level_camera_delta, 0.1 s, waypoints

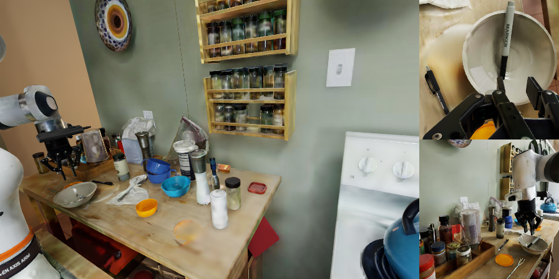R -576 353 758, 18 97 -17, -69 0 -73, 31. Camera 467, -3 32 95, 100 9 0

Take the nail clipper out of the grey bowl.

R541511465493504494501
